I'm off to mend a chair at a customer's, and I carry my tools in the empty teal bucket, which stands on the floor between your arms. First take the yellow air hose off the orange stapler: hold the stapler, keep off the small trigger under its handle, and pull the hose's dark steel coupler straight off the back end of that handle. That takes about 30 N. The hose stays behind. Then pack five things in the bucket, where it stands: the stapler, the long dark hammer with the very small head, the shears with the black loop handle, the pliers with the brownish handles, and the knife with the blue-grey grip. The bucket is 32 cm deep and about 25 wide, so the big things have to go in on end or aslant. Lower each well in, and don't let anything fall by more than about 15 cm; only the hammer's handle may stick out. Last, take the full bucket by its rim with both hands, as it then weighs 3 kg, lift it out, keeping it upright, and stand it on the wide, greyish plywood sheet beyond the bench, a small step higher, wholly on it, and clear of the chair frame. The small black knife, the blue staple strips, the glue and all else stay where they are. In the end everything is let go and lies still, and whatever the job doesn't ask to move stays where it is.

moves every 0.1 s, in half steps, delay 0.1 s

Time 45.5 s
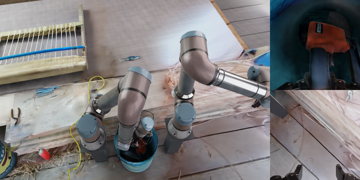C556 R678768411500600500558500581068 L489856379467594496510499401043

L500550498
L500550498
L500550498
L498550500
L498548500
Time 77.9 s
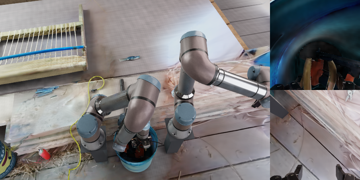C556 R678768411500600500558500581068 L506857371497599486405493469067

L502544500
L500544500
L500546500
L500548500
L500548500
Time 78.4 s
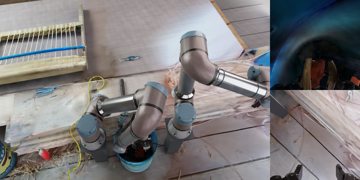C556 R678768411500600500558500581068 L506864371497599486405493469067

L502550500
L502550500
L502548500
L502544500
L500542500
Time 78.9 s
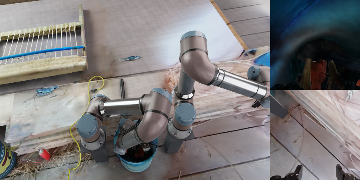C556 R678768411500600500558500581068 L506871371497599486405493469067

L500538500
L500536500
L500534500
L502530500
L502528500
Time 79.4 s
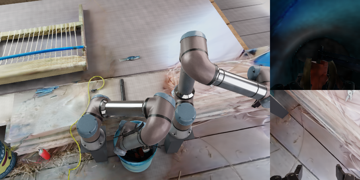C556 R678768411500600500558500581068 L506877371497599486405493469067

L502526500
L502522500
L502520500
L500518500
L500516500
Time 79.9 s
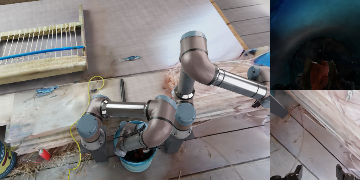C556 R678768411500600500558500581068 L506880371497599486405493469067

L500516502
L502514500
L502512500
L502512500
L502510500
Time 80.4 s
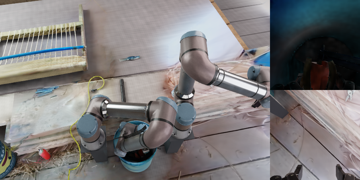C556 R678768411500600500558500581068 L506882371497599486405493469067

L500510500
L500510500
L500510500
L502510500
L502510500
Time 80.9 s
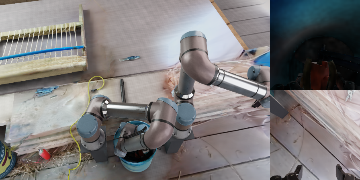C556 R678768411500600500558500581068 L506883371497599486405493469067

L502508500
L502508500
L502508500
L500508500
L500506500
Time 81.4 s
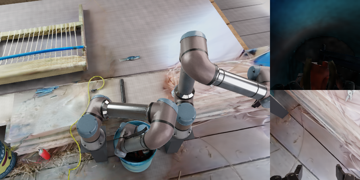C556 R678768411500600500558500581068 L506885371497599487405493469067

L500504502
hold
hold
hold
L502500500500500500520
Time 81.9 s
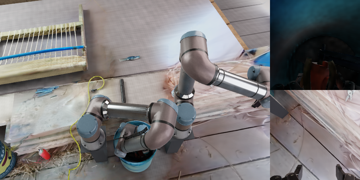C556 R678768411500600500558500581068 L506885371497599486405493469067

L502500500500500500520
L500500500500500500520
L500500500500500500520
L500500500500500500519
hold
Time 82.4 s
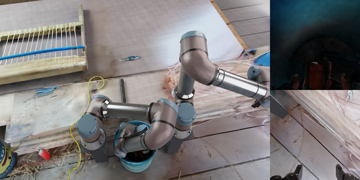C556 R678768411500600500558500581068 L506885371497599486405493469086

hold
hold
hold
hold
hold
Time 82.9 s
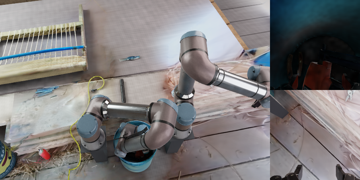C556 R678768411500600500558500581068 L506885371497599486405493469087

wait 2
L500488500
L501476502
L501464504
L500456506
L500452506
L500452506
L500450508
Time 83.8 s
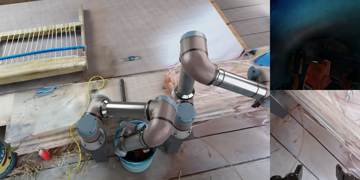C556 R678768411500600500558500581068 L507880372497599486405493469087

L500454506
L500454506
L499454504
L500452502
L500450502
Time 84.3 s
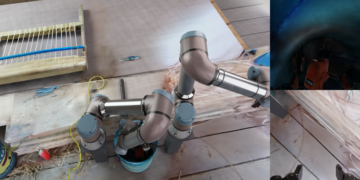C556 R678768411500600500558500581068 L507873373497599486405493469087

L498450500
L498450500
L498450500
L498450500
L498450500
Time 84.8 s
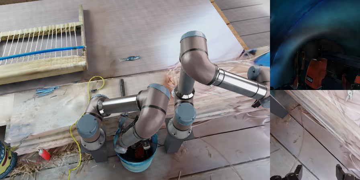C556 R678768411500600500558500581068 L507866373497599486405493469087

L498450500
L500450500
L500450500
L500450500
L498450500
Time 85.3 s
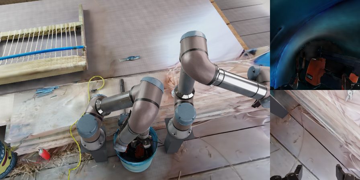C556 R678768411500600500558500581068 L507858373497599486405493469087

L498450500
L498450501
L498450500
L498450500
L498450500
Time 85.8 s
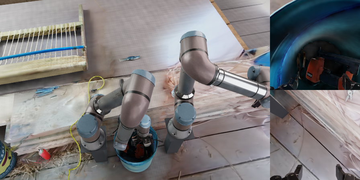C556 R678768411500600500558500581068 L507851373497599486405493469087

L498450500
L498450500
L498450500
L498450500
L498450500
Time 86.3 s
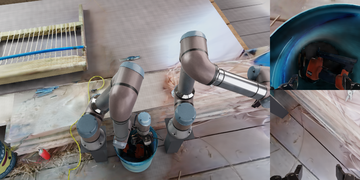C556 R678768411500600500558500581068 L507843373497599486405493469087

L500450500500500502463
L500450500500500502462
L500450500500500500462
L500450500
L500450500500500500475
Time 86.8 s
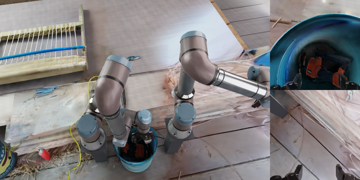C556 R678768411500600500558500581068 L507835373497599486405493469059

L500450500500500500490
L500450500
L500450500
L500462500
L500474500
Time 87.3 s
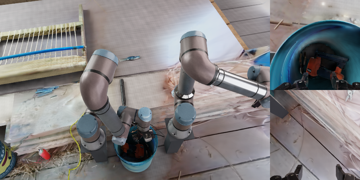C556 R678768411500600500558500581068 L507828373497599486405493469049

L500484500
L500492500
hold
hold
hold
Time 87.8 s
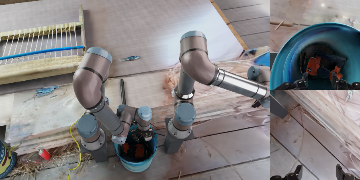C556 R678768411500600500558500581068 L507826373497599486405493469049

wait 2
L501502504500498500500
L504500516500490500500
L508496533500480500500
L513490555501466502500
L516486581501452502500
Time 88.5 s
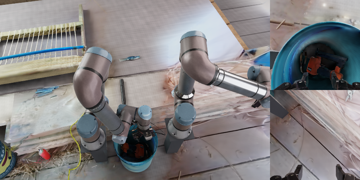C556 R678768411500600500558500581068 L507826375498599486407493464049

L516480607503436503500
L513474635503422503500
L504470660505410505500
L492464684505398505500
L476458706504388507500
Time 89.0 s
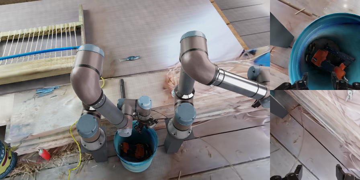C556 R678768411500600500558500581068 L509822394501599488427492432049

L455452724504380507500
L428446738504372507500
L399442747504364507500
L412454690503394505500
L387450690503390505500
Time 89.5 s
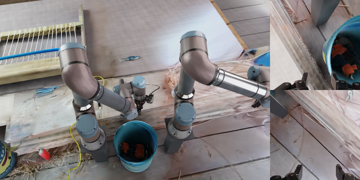C556 R678768411500600500558500581068 L501815428504600491483492402049

L360444689502386507500
L324436701502372507500
L352448656500398506500
L322442652500390506500
L296438642500384506500
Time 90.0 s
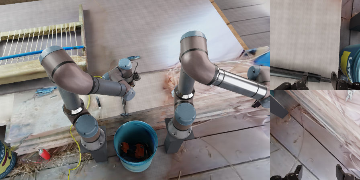C556 R678768411500600500558500581068 L482808453505600494535493407049

L331448609501408504500
L302442604501398504500
L276436593501392504500
L317448569501414504500
L290442560501404504500
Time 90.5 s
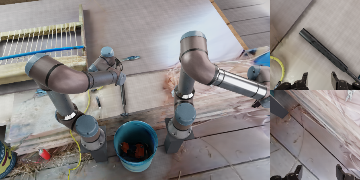C556 R678768411500600500558500581068 L450799472504600497581495442049

L272438544501398504500
L247432530501390504500
L297444518499412504500
L293442500499412504500
L295442486499414504500
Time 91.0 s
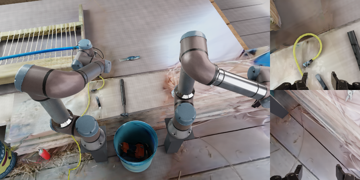C556 R678768411500600500558500581068 L418790477503600499599497488049

L290440473499412504500
L293440461499412504500
L312444453499420504500
L337452450499430504500
L371460454500444502500
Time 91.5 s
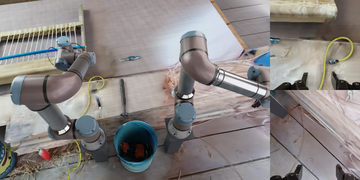C556 R678768411500600500558500581068 L391783474501600500596499528049

L408470464500458502500
L442480477500474502500
L467488485500484500500
L484492492500492500500
L491496496
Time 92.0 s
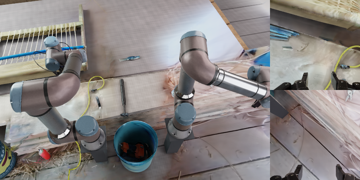C556 R678768411500600500558500581068 L377779469500600499588500548049

L497496497
hold
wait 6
R500500506
R504502524500496500500
R509502552500492500500
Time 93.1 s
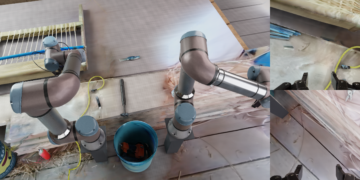C556 R678768412500600500558500581068 L377778468501600499588500548049

R514504588500488500500
R516506630500484500500
R514508671500480500500
R505512714500476500500
R488516753500472500500
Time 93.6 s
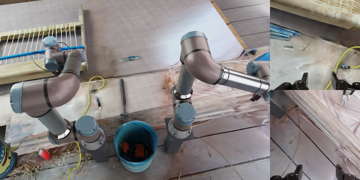C556 R680769429500600500551500586068 L377778468501600500588500548049

R486514705500476500500
R467518733500474500500
R439526761500470500500
R445522713500476500500
R412528752500472500500
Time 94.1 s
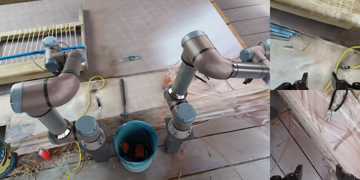C556 R677771461500600500540500592068 L377778468501600500588500548049

R427522688500480500500
R389530730500476500500
R342540769500470500500
R362534723500476500500
R311544753500470500500
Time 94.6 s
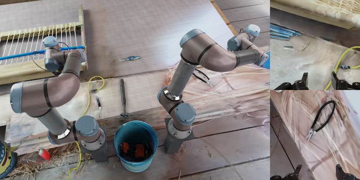C556 R660776500500600500526500597068 L377778468501600500588500548049

R351534685500478500500
R297546712500474500500
R339536659500480500500
R274548688500474500500
R321538640500480500500
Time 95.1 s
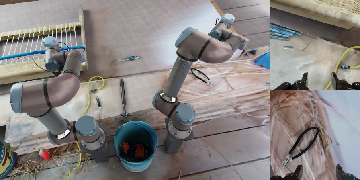C556 R634782529500600500514500599068 L377778468501600500588500548049

R253550664500474500500
R306540621500480500500
R238552637500476500500
R295542600500482500500
R229554608500476500500
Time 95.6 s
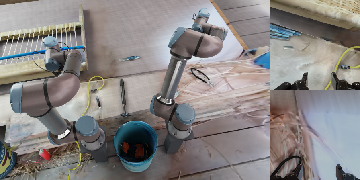C556 R601789551500600500502500600068 L377778468501600499588500548049

R290542576500482500500
R228554579500476500500
R290542555500482500500
R233554551500478500500
R295542534500484500500
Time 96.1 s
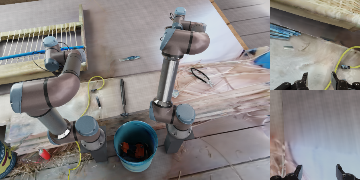C556 R569795562500600500492500600068 L377778468501600499588500548049

R246552525500480500500
R216560511500478500500
R265550506500482500500
R250554493500482500500
R257552481500482500500
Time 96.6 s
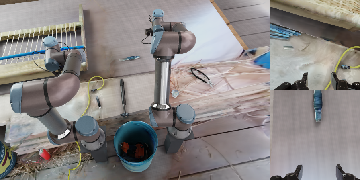C556 R528804565500600500481500598068 L377778468501600499588500548049

R263552472500482500500
R289546468500484500500
R338536471500488500500
R394524479500492500500
R439514486
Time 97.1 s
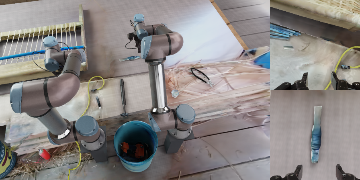C556 R499810562500600500474500597068 L377778468501600499588500548049

R469508494
R484504498
R492502500
R496502499
hold
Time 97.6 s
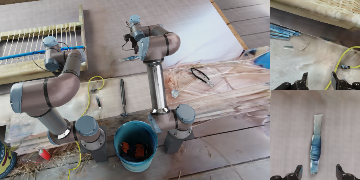C556 R494811561500600500472500596068 L377778468501600499588500548049

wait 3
R495512497497502514500
R489522493495504526500
R489522493495504526500
R488528491493506535500
R484530490492506539500
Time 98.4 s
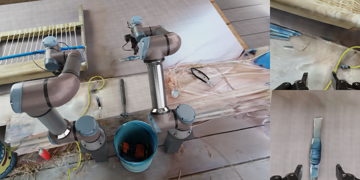C556 R492813560491600498474499596068 L377778468501600499588500548049

R487524493493506533500
R486528490492506537500
R484530490491506541500
R488526491491506535500
R484528490490506539500
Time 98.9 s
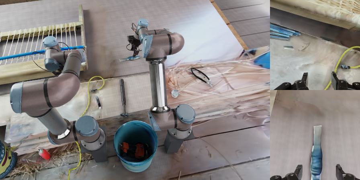C556 R490817558473596495477499597068 L377778468501600499588500548049

R484530490491506541500
R487524493493506535500
R491530496495504526500
R497534497496502515500
R498534500498502508500
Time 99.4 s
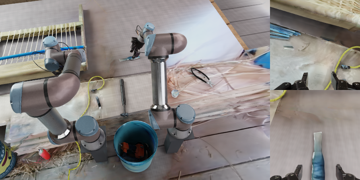C556 R487821557456589492480499598068 L377778468501600499588500548049

R500536500
R502536500
R502532500
R502526500
R502518500500500500460
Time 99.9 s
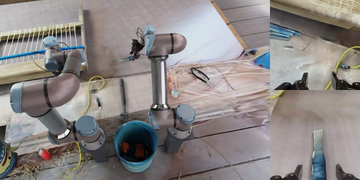C556 R487827557454588492480499598068 L377778468501600499588500548049

R502510500500500500460
R502506500500500500460
R502502500
R502502500500500500460
R502500500500500500460
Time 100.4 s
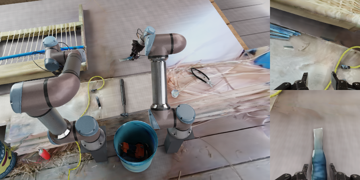C556 R487828557454588492480499598031 L377778468501600499588500548049

R502500500500500500469
R502500500500500500469
R502500500500500500469
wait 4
R500488498
R500476498
R500464498
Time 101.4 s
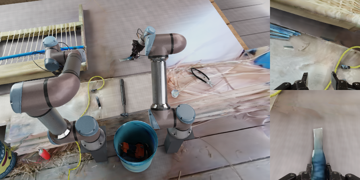C556 R487828557454588491480499598031 L377778468501600499588500548049

R500454502
R500448502
R500446502
R499444504
R499444504
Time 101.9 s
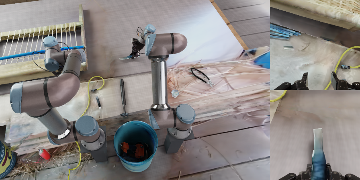C556 R487823556454588491480500598031 L377778468501600499588500548049

R499454504
R499466504
R499478504
R499486504
R499490504
